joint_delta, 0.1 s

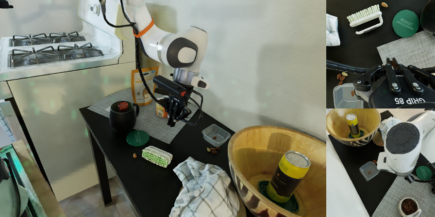R joints -1 32 -5 -111 3 129 -2, 550 -50 59, -26 3 -96, 11 99 0, 13. Camera 95 -437 502, 61 58 -54, 71 -70 5

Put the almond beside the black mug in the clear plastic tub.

R476485489497497537474487
